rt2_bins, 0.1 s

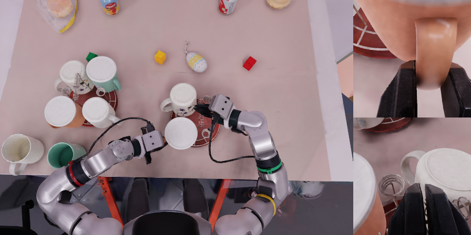R 346 -89 171, 39 82 -41, 91 -42 2, 4. L 259 15 87, 26 -74 -62, -95 -31 -3, 16. Camera 137 -5 853, 26 -3 -97, -2 -100 2

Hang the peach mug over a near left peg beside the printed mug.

0 128 128 128 128 128 128 246 128 129 126 129 128 128 255
